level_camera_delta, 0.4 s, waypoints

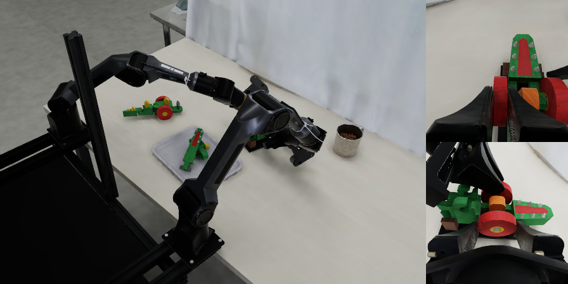R 207 916 1038, -32 57 75, 88 -12 46, 55. L 167 888 1098, 62 71 34, 48 1 -88, 14. Camera 967, 0 68 74, 100 0 0

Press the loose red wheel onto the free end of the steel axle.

R500499497500502501459 L500500500499502499486
